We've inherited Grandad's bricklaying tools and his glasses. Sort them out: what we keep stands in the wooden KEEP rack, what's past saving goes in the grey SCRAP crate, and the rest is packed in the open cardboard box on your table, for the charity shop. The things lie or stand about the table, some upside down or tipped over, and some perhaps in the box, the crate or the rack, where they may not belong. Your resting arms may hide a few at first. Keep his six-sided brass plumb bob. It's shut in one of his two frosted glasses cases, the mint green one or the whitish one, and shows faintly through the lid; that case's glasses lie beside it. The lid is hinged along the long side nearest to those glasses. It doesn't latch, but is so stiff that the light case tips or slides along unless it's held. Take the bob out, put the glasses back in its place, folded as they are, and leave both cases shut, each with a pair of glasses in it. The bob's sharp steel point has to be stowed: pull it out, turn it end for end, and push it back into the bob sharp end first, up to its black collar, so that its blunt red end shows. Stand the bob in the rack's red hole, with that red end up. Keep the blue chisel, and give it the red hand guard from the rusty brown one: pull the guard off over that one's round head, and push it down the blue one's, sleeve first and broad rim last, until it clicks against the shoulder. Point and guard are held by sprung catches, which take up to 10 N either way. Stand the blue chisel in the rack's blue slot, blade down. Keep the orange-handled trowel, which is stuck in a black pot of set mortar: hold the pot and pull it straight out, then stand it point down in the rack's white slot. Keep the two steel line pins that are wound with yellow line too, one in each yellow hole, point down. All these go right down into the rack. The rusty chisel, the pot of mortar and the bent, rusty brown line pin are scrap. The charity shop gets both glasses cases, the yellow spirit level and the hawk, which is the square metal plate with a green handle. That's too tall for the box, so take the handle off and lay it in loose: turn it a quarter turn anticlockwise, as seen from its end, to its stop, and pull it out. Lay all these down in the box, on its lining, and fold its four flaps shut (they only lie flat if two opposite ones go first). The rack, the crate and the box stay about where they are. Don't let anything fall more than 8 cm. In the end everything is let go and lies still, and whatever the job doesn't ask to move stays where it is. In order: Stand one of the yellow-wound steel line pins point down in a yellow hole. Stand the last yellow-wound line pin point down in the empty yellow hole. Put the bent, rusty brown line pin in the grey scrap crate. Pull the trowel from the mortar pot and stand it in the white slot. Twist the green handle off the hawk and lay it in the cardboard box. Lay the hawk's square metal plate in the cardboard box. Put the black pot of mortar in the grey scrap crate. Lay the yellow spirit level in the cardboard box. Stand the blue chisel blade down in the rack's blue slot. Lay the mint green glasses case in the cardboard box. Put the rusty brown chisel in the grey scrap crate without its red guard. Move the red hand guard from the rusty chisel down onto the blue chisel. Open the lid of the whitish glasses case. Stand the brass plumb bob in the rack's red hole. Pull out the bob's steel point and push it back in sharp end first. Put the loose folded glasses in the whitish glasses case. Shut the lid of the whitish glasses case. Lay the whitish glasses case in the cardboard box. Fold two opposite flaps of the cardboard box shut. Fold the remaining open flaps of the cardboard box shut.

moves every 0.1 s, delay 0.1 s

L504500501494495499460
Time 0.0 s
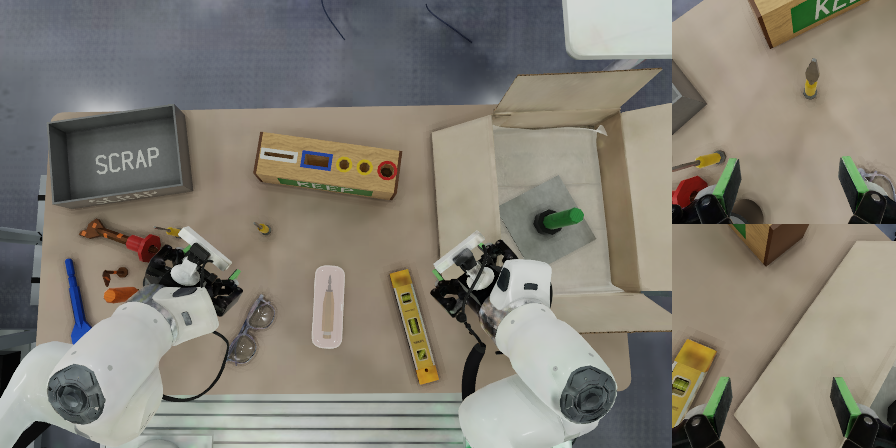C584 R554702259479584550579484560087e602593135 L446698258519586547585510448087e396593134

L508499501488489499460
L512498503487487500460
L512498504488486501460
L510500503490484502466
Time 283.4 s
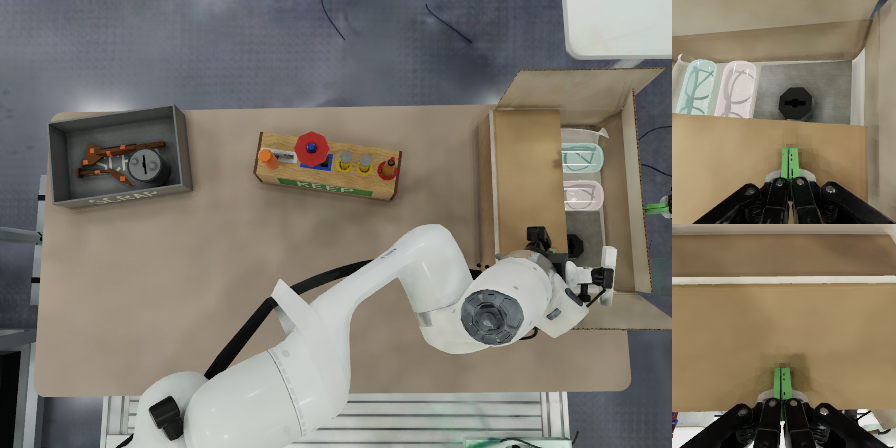C584 R624682276452588502495499400000e616600167 L598700259559576526513523403000e455645192

R487523499500501492500
R491521500500500496500
R491516500
R492518501
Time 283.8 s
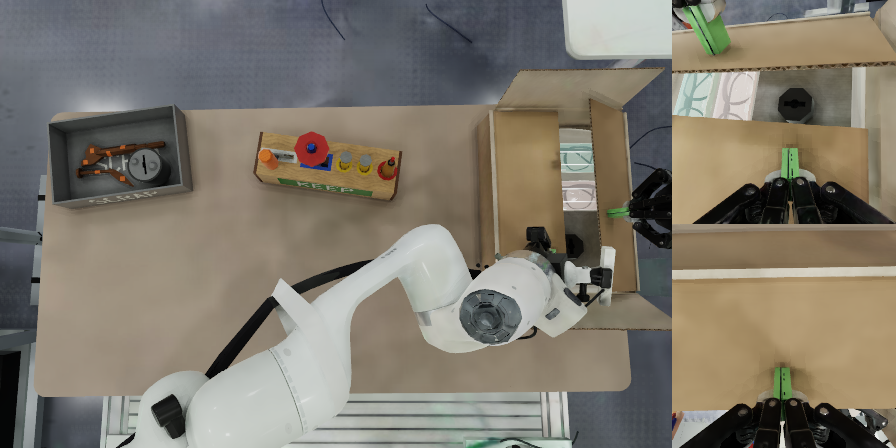C584 R619691275458591502494499400000e612598164 L598700259559576526513523403000e455645192

R493515502
R494511501
R497508501
R498508502
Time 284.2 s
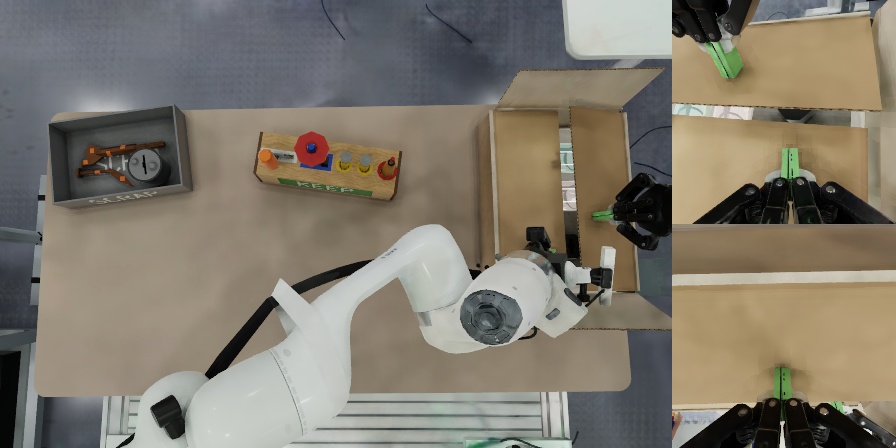C584 R617696275458591502494499400000e612599165 L598700259559577526513523404000e455645192

R498508502
R498508502
R498508502
R498507502
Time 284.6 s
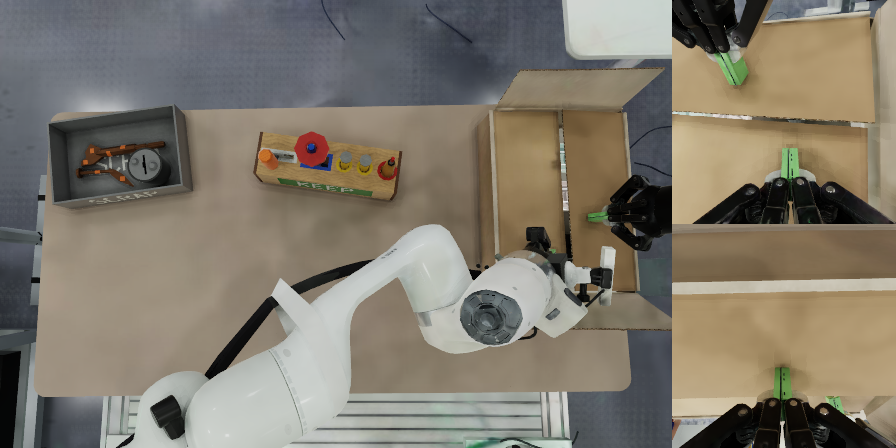C584 R617699275458591502494499400000e612599165 L598700259559577526514523404000e455645192

R498504502
R499501502
R499500502
R499500502
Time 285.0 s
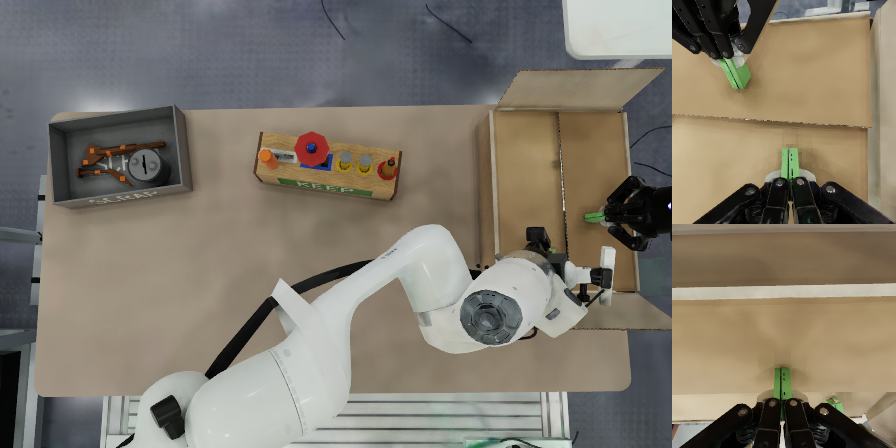C584 R616700275458591502494499400000e612599166 L598700259559577526514523404000e455645192

hold
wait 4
L499486498500499500500
L497471495500498500500
L495462493500497502500
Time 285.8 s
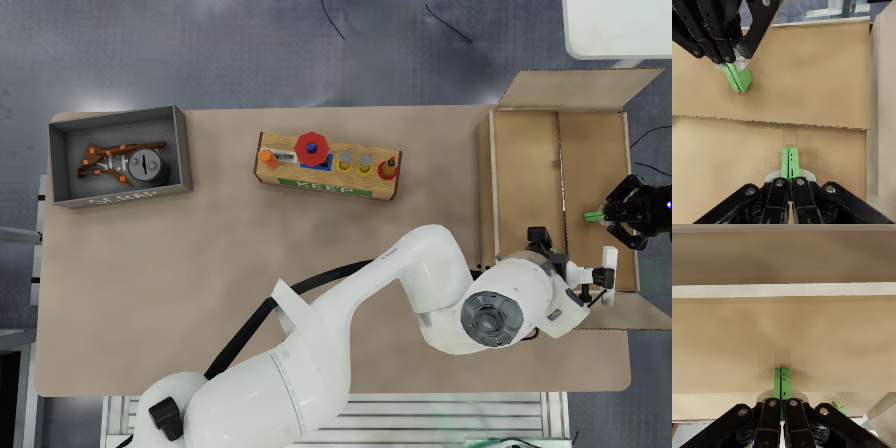C584 R616700276458591502494499400000e612599166 L598696259559576527515523404000e454644192

L496478494
L497482492500498501500
L497478489501497500500
L493466485502497501500
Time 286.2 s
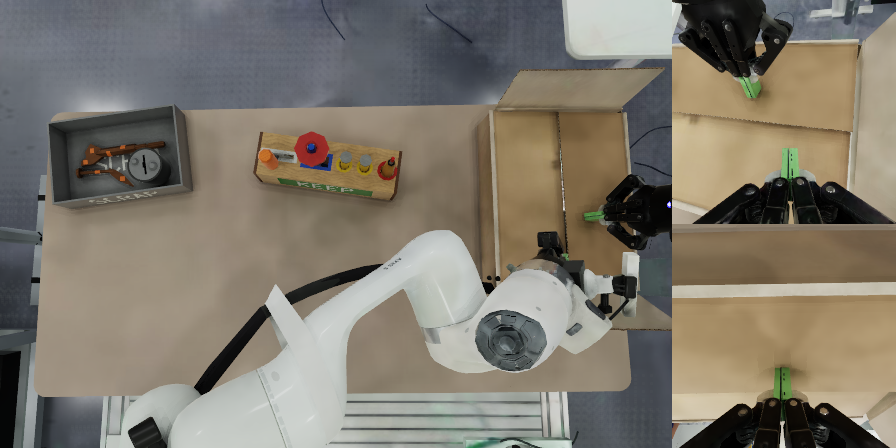C584 R616700276458591502494499400000e612599166 L596683255557577530518523405000e452636188

L494478489501498502500
R500481511502500499540 L493477486500496502500
R500461522505500497540 L493466479501494502500
R499461528505499496540 L490463469502494503500
